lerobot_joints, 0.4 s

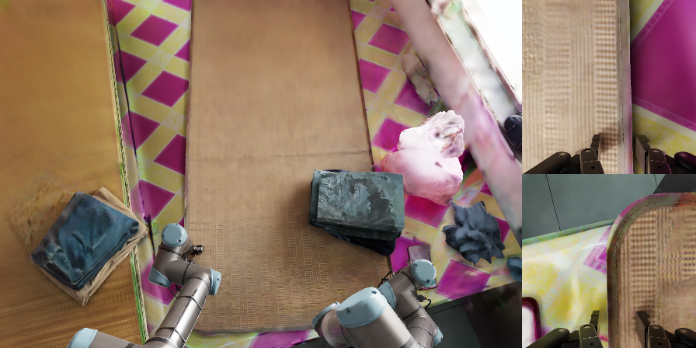R joints 16 -90 148 -148 -91 -59, 212 -590 20, -1 0 -100, 25 97 -1, 41. L joints 56 -62 109 -137 -90 -18, 545 126 18, 0 0 -100, 26 97 0, 41. Camera 174 -13 1632, 35 -13 -93, -29 -96 3
{"right_j1.pos": 16.4, "right_j2.pos": -89.8, "right_j3.pos": 148.1, "right_j4.pos": -148.4, "right_j5.pos": -90.6, "right_j6.pos": -58.9, "right_grip.pos": 47, "left_j1.pos": 56.5, "left_j2.pos": -62.1, "left_j3.pos": 108.8, "left_j4.pos": -136.6, "left_j5.pos": -90.3, "left_j6.pos": -18.5, "left_grip.pos": 47}

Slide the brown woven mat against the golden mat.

{"right_j1.pos": 16.4, "right_j2.pos": -89.8, "right_j3.pos": 148.1, "right_j4.pos": -148.4, "right_j5.pos": -90.6, "right_j6.pos": -58.9, "right_grip.pos": 48, "left_j1.pos": 56.5, "left_j2.pos": -61.8, "left_j3.pos": 108.9, "left_j4.pos": -136.9, "left_j5.pos": -90.3, "left_j6.pos": -18.5, "left_grip.pos": 47}
